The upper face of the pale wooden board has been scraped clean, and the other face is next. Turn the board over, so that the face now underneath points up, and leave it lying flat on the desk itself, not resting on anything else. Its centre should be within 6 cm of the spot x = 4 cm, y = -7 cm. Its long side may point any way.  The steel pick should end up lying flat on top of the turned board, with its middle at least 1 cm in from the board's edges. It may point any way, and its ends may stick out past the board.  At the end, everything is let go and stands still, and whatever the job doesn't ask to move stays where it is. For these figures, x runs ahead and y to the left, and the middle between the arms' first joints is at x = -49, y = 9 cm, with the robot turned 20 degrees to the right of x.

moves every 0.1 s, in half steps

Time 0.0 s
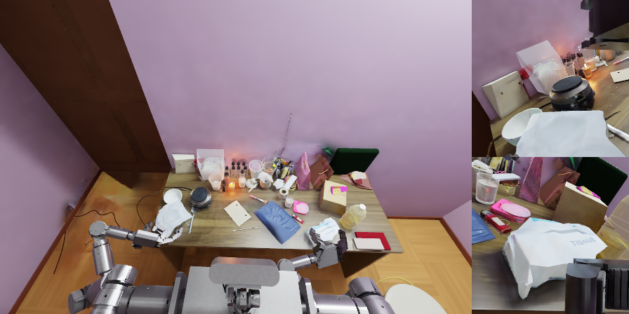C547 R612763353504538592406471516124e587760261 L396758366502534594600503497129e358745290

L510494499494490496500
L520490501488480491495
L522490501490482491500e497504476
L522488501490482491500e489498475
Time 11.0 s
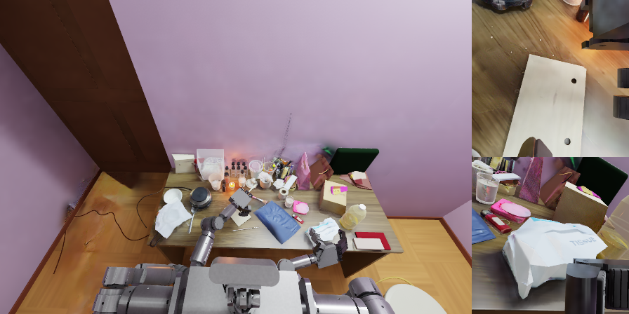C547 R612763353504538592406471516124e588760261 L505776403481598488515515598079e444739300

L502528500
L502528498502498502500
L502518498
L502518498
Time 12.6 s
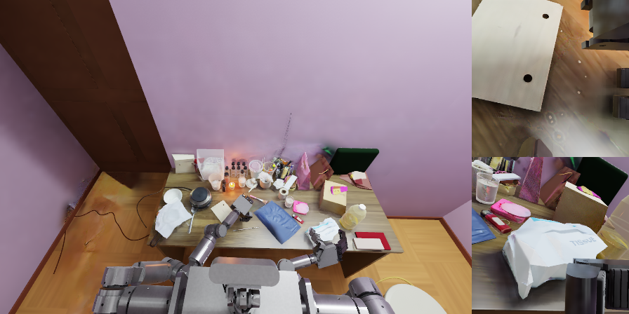C547 R612763353504538592406471516124e588760261 L506792403480597490513512598079e438741304

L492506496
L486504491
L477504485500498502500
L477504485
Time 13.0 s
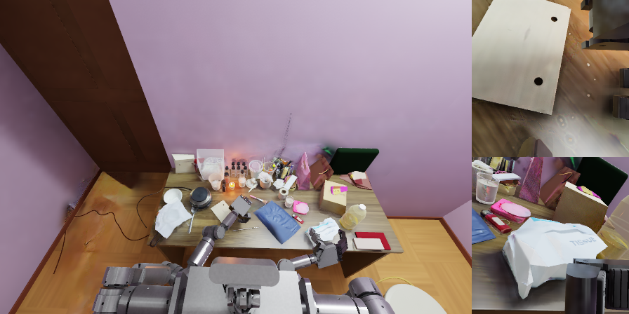C547 R612763353504538592406471516124e588760261 L503792401480597491512512599080e437743300

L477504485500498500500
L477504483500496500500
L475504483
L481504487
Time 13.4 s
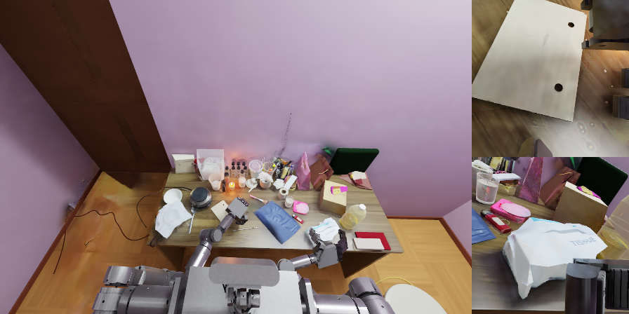C547 R612763353504538592406471516124e588760261 L498792398480598491510512599081e436746294

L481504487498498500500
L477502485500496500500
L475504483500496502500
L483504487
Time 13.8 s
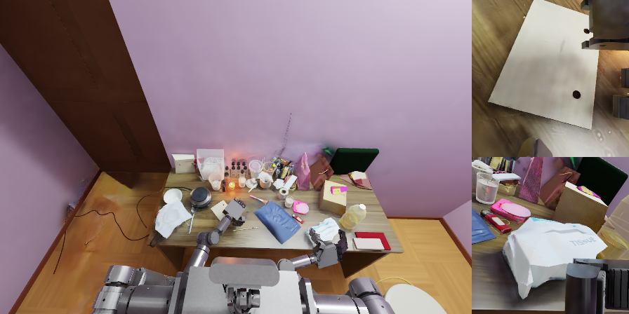C547 R612763353504538592406471516124e588760261 L494792395480597490508512599081e436748290

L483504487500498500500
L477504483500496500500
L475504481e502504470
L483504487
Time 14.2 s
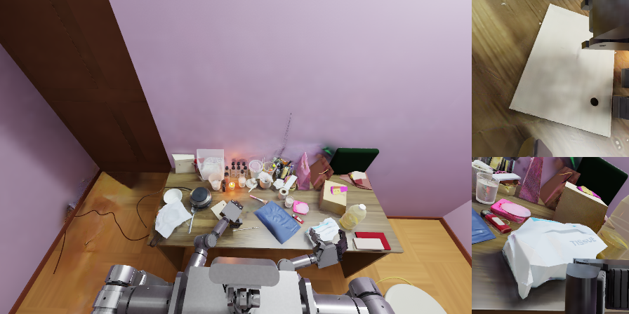C547 R612763353504538592406471516124e588760261 L490792392480597490506511599081e435749285

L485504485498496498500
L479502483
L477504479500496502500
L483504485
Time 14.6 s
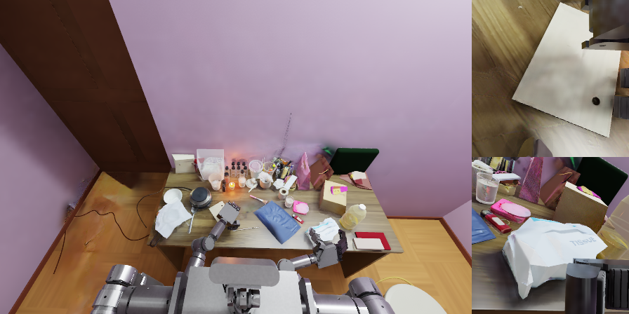C547 R612763353504538592406471516124e588760261 L486792389481598489503511599081e435750280

L483504483
L481504481498498500500
L479504479498496500500
L485504483
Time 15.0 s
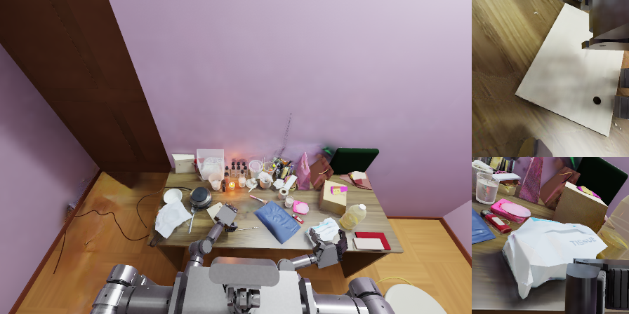C547 R612763353504538592406471516124e588760261 L482792386481597489501511599081e434751275

L485506483500498500500
L481504479500496500500
L481504477
L487504481
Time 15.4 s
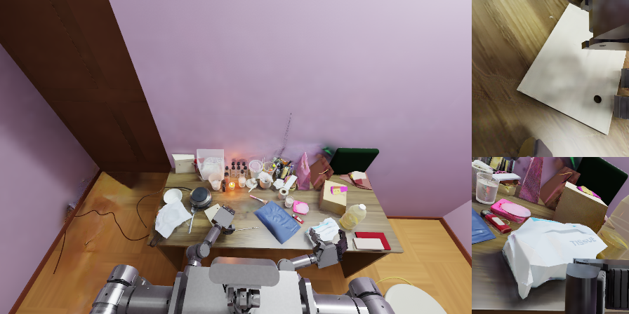C547 R612763353504538592406471516124e588760261 L478792383481598489499511599081e433751271

L485504481498498500500
L483506477498496500500
L483506475
L487506481500498502500
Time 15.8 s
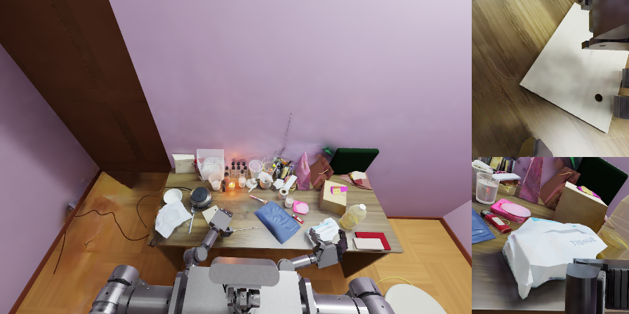C547 R612763353504538592406471516124e588760261 L475792379481598489497511599081e432751266

L489506479500496502500
L487504475
L487506475
L489506479498498500500
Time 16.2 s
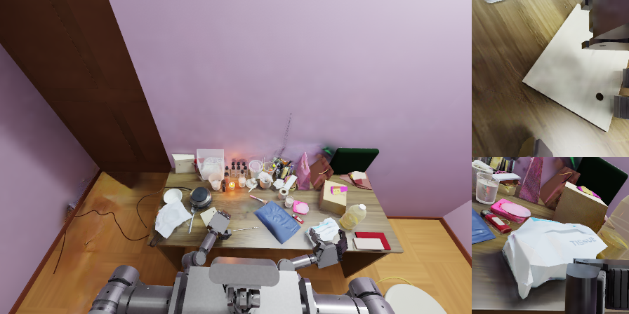C547 R612763353504538592406471516124e588760261 L472791375481598489495510599081e431751261

L491506478
L491506478498498500500
L491506480
L493508480
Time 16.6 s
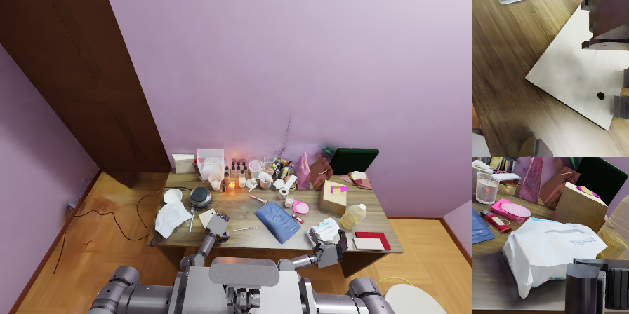C547 R612763353504538592406471516124e588760261 L471791372482598489493510599081e431750257

L495508482498498500500
L495506484e505494484
L497506486
L499506488
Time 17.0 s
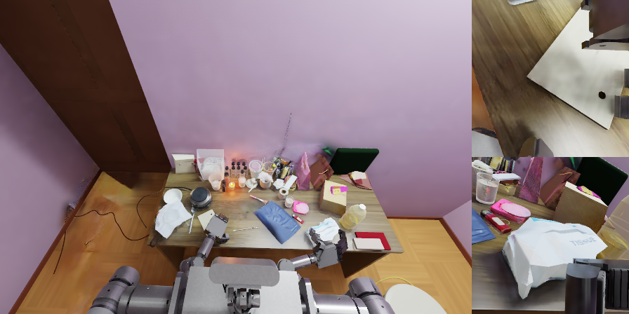C547 R612763353504538592406471516124e588760261 L470791370482598489492510599081e431749255

L497506488
L497506486498498500500
L497506488
L499506490
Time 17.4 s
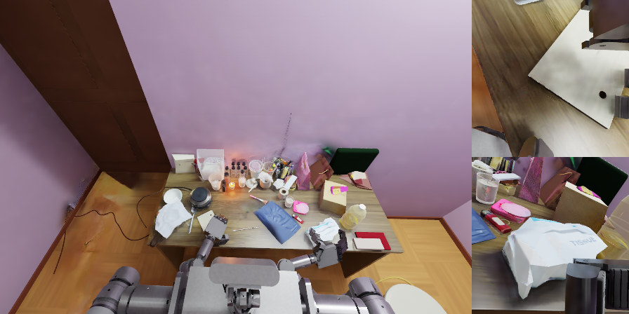C547 R612763353504538592406471516124e588760261 L469791368483598488491510599081e431749253

L499506490
L499506490
L499506490
L499508490
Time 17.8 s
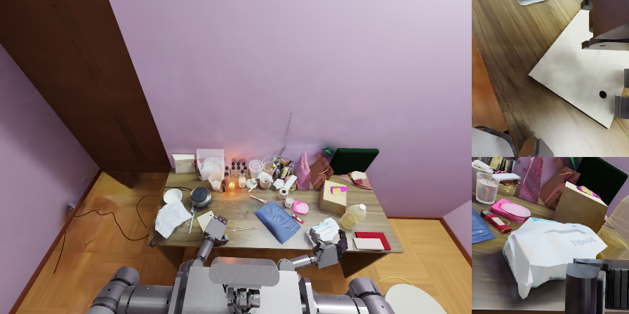C547 R612763353504538592406471516124e588760261 L469791367482598488491510599081e431749252

L499506490
L499506490498500502500
L499508490
L499506490
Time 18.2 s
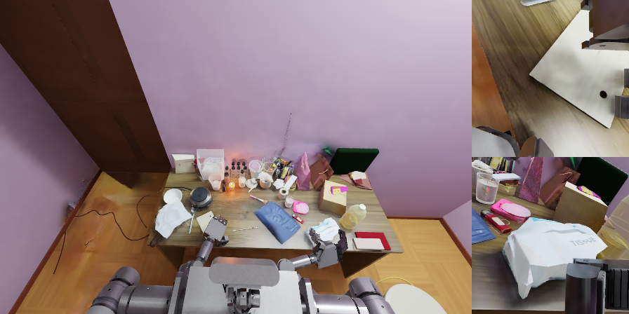C547 R612763353504538592406471516124e588760261 L468791366482598488490510599081e431748251

L500506492
L500506492498500500500
L499506490
L499506490
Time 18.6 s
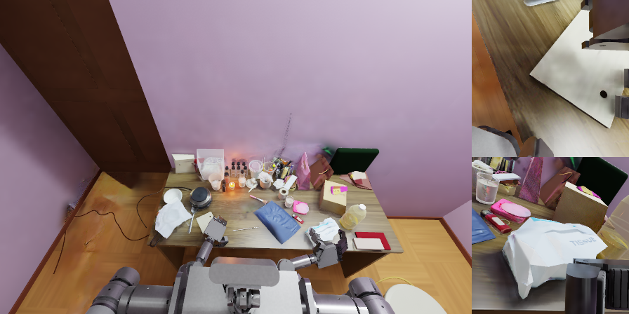C547 R612763353504538592406471516124e588760261 L468791365482598488490510599081e431748250

L500506492
L502508494
L502508496
L502506496
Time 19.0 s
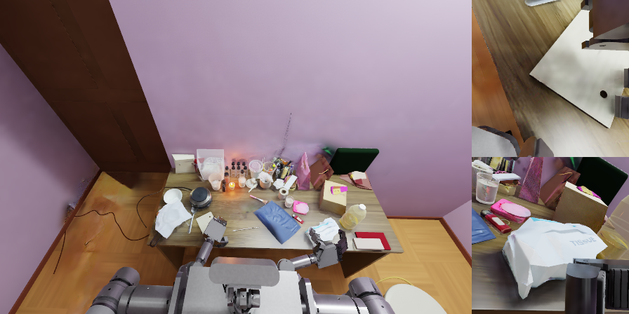C547 R612763353504538592406471516124e588760261 L468791365482598488490510599081e431748250

L502506496
L500506496
L502506496
L502506494
L502506494
L502506496
L502506496
L502508494
L502506496
L500494498
L500482498
L500478498
L498476502
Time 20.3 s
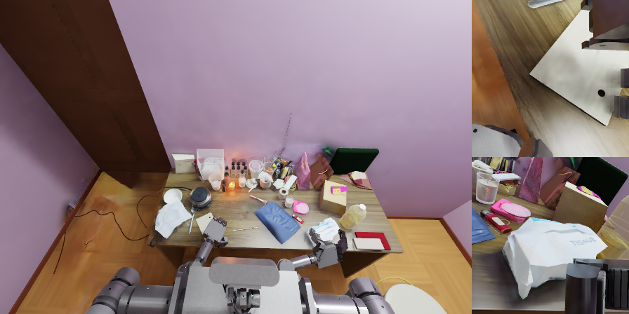C547 R612763353504538592406471516124e588760261 L468789364481597486491513599080e433747249

L498474504
L495484512500506500500
L491494520500510500500
L487498525500510500500
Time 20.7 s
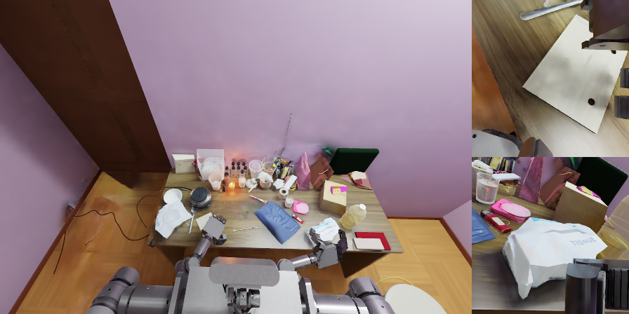C547 R612763353504538592406471516124e588760261 L466786367481597486495513599080e432748252

L487496527500510500500
L487496527502510500500
L491496522502508500500
L491498522500508502500e485514529
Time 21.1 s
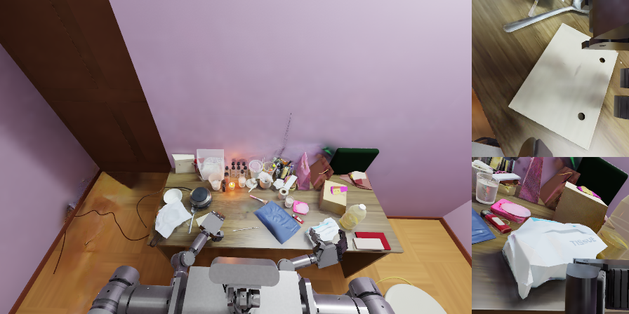C547 R612763353504538592406471516124e588760261 L464786372480597488502512599080e426753259

L489498525500510500500
L487498527500510500500
L487500527500510500500
L489498527500510500500
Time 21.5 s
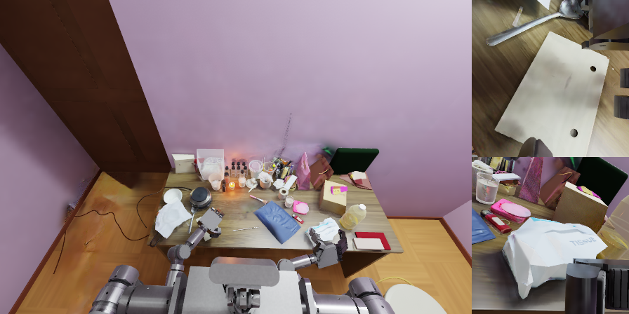C547 R612763353504538592406471516124e588760261 L462785377479597490509512599080e421756267

L487498527500510502500
L493498516500506500500
L495508514500506500500
L493518516500506500500
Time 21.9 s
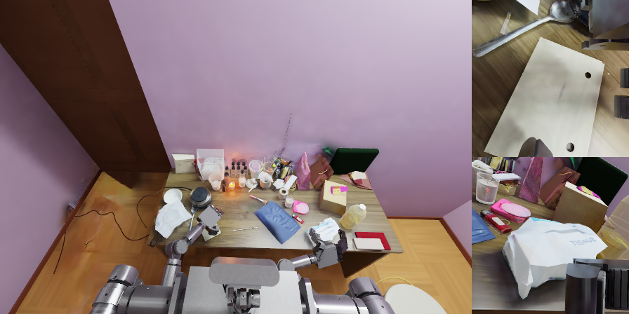C547 R612763353504538592406471516124e588760261 L460787381479597490514513598080e415758273

L491520518500506500500
L491520518500506500500
L495512510
L498510502
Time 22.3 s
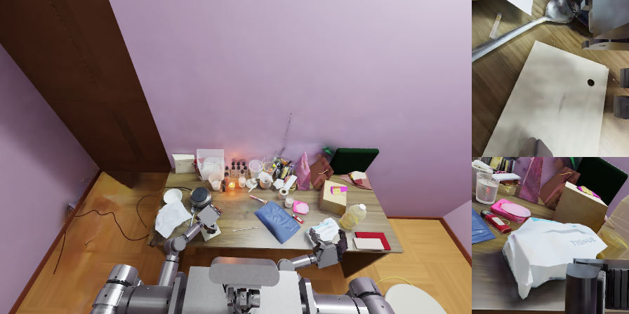C547 R612763353504538592406471516124e588760261 L458790384479597491517513598080e410758277

L500514500
L500516500
L500514500
L500512500
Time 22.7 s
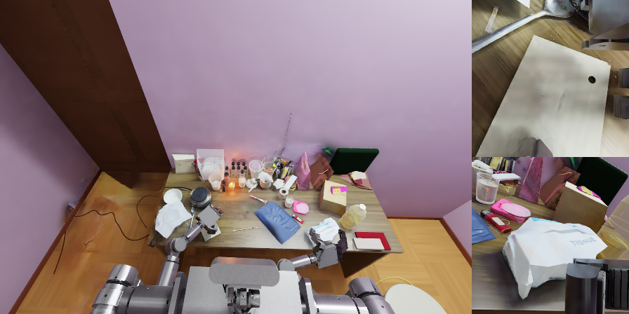C547 R612763353504538592406471516124e588760261 L459792385479597491517512598080e409758277

L500512500e504500496
L496508496e504500494
L496508492
L487506487500498500500
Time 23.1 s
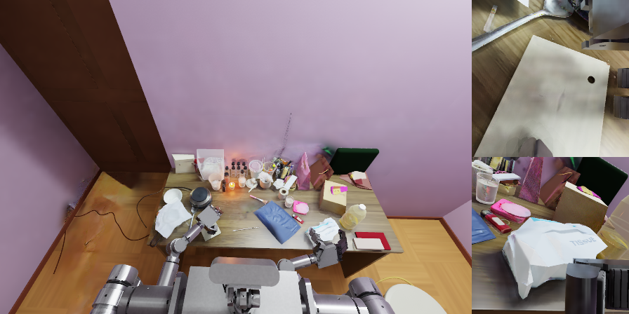C547 R612763353504538592406471516124e588760261 L458792384480598493517511598080e409758276

L481504481500496502500
L483506481498496502500
L483508479498494502500
L483508477500492500500
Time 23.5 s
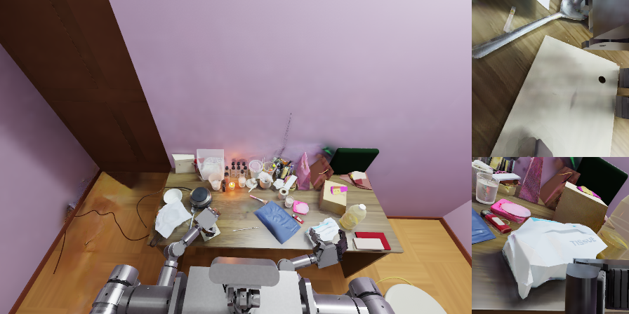C547 R612763353504538592406471516124e588760261 L455792381480598492513511599081e409758271

L485508477500490500500
L487506479498492502500e518496469
L489506481498494502500
L500500500500500500500
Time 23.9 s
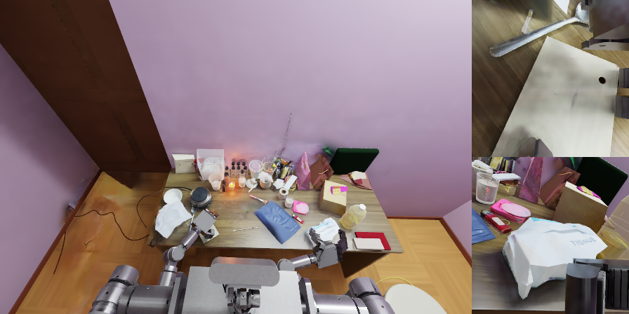C547 R612763353504538592406471516124e588760261 L453792378481598492508510599081e410758266

L500500500500500500500
L496508494
L498504494
hold
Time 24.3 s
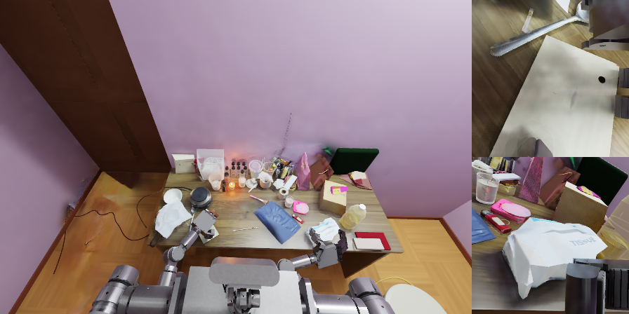C547 R612763353504538592406471516124e588760261 L453792378481598492508510599081e410758266

hold
L494506492498500502500
L489510487496498502500
L491510488
L491508486498498502500
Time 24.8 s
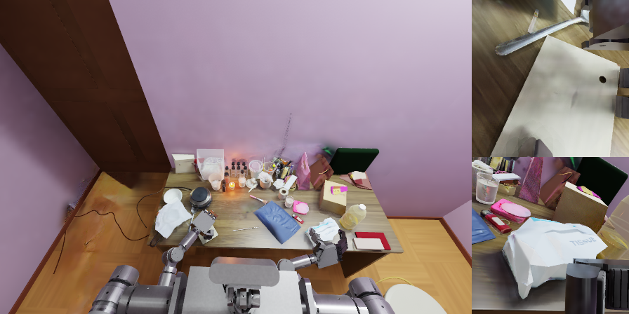C547 R612763353504538592406471516124e588760261 L452792377481598491507511599081e411758264

L489506485498496502500
L489508483498496500500
L491506484498496500500
L491506484
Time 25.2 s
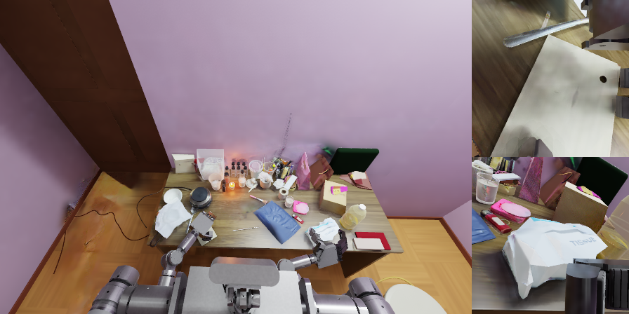C547 R612763353504538592406471516124e588760261 L450791374481598490504511599081e411757261

L493508486498496502500
L495506488
L495506488
L495508488500498500500
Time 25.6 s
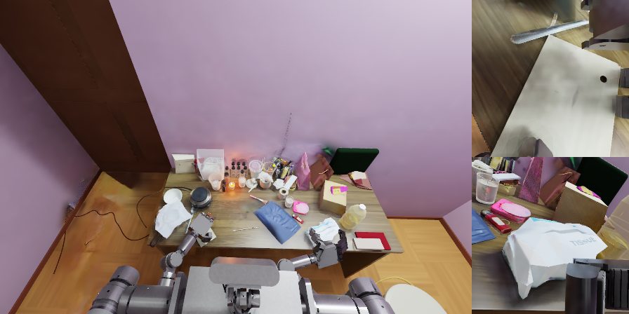C547 R612763353504538592406471516124e588760261 L449791373481598490502511599081e412757259

L495506490
L495506490
L495506490498498502500
L495506490e509496490
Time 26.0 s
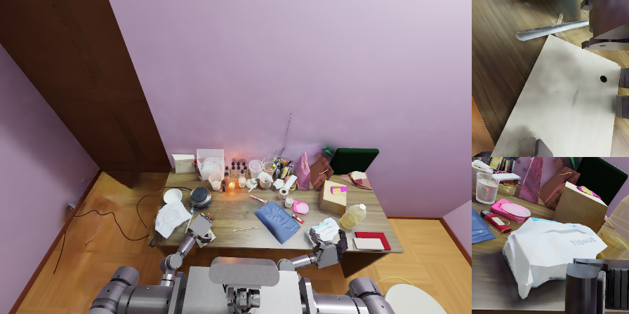C547 R612763353504538592406471516124e588760261 L448791371481598490500510599081e412756257

L497508490
L497508490
L498506492
L498506492498498500500
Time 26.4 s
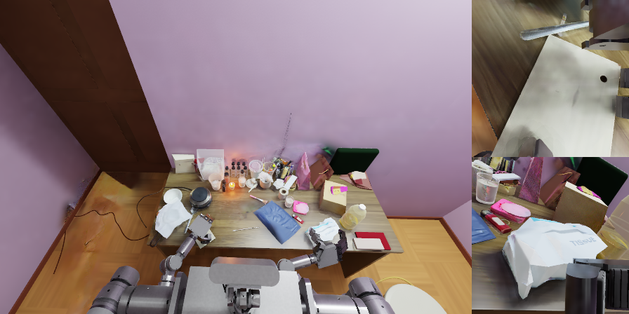C547 R612763353504538592406471516124e588760261 L448791370481598490499510599081e412756255

L498506492
L498506492
L496506492
L496508492
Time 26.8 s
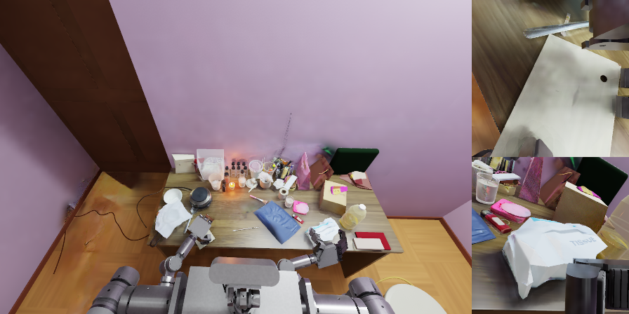C547 R612763353504538592406471516124e588760261 L447791369482598490499510599081e412756254

L498508492498498502500
L497506490
L498506492
L498506494
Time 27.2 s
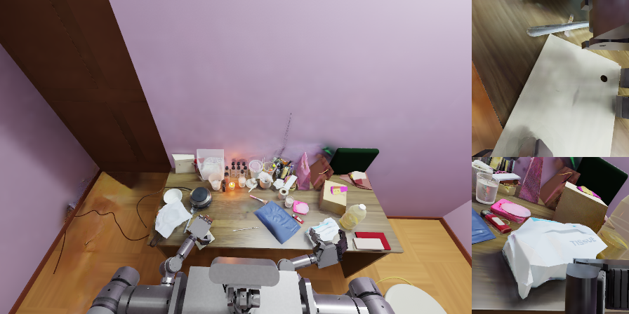C547 R612763353504538592406471516124e588760261 L447791369481598489497510599081e413755253

L500506496
L500508496
L500506496
L500506496
L500506496
L498506496
L498508496
L500506496
L500506496
L500506496
L500506496
L500506496
L498494498
